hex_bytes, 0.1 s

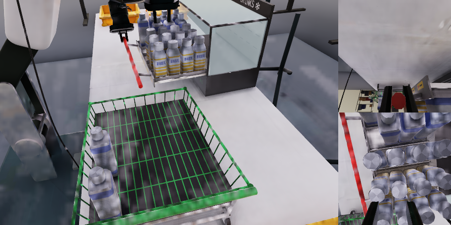R -35 270 882, -2 98 21, 99 0 10, 40. L -239 445 1133, 15 82 -55, 96 0 27, 15. Camera 575, -2 63 77, 100 3 0

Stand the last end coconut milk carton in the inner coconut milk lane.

6AF8407AC7B780295C1B1800800800800800800FFF
